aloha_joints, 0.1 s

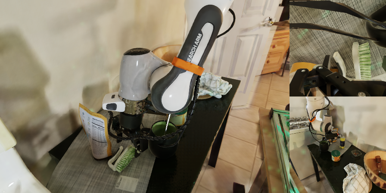R joints -8 34 23 -123 -18 163 -43, 563 203 33, 11 15 -98, -94 33 -5, 88. Camera 302 575 540, 37 -75 -55, -91 -41 -5
[-0.131, 0.593, 0.409, -2.153, -0.312, 2.839, -0.757, 1.00]

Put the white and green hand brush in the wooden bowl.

[-0.111, 0.621, 0.391, -2.130, -0.323, 2.848, -0.746, 1.00]
